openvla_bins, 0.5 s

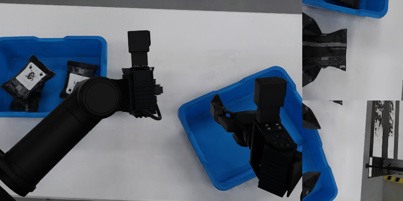R 193 -8 789, -6 -46 88, 100 -7 4, 83. L -30 -27 916, -4 -5 100, 100 -6 3, 56. Camera 908, 0 -39 -92

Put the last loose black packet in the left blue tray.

128 128 128 128 128 128 201 101 115 108 128 128 127 36
